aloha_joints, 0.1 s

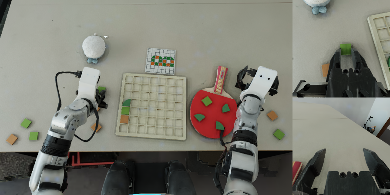R joints -38 -26 -18 60 7 -8 -7, 420 -381 56, 85 -50 -17, -48 -87 14, 84. L joints -33 35 -16 8 -46 56 8, 385 153 11, 69 -18 -70, -24 -97 1, 24. Camera 89 3 678, 38 -1 -93, -2 -100 0
[-0.584, 0.615, -0.286, 0.131, -0.810, 0.980, 0.137, 0.28, -0.659, -0.449, -0.315, 1.047, 0.123, -0.145, -0.116, 1.00]

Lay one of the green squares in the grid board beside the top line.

[-0.591, 0.644, -0.281, 0.105, -0.827, 1.024, 0.116, 0.13, -0.659, -0.449, -0.315, 1.047, 0.123, -0.145, -0.116, 1.00]
